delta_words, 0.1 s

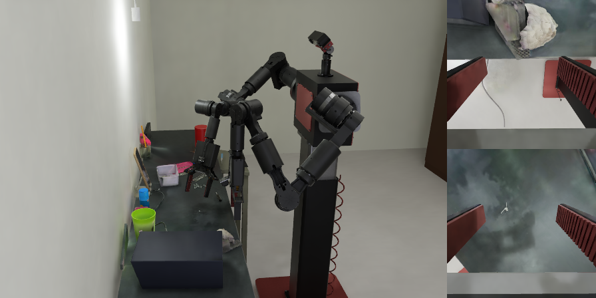R -112 775 1578, -24 90 -36, -83 0 55, 86. L 42 718 1316, -1 100 -2, -9 2 100, 86. Camera 839, 0 34 94, 100 0 0

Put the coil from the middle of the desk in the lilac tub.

R right 13 down 10 near 20 ccw 3 L right 0 tipaway 0
